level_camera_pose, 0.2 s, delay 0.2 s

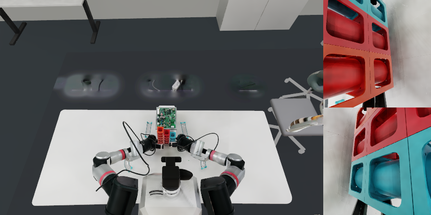R 94 1374 519, -53 66 53, 3 -61 79, 16. L -69 1377 515, 55 66 51, -7 65 -76, 0. Camera 1425, -2 86 51, 100 2 0
R524843380447566553503439579016 L483844379555566551493565424000

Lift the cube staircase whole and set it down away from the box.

R521841379445565553504439579016 L485842378557565551493565425000
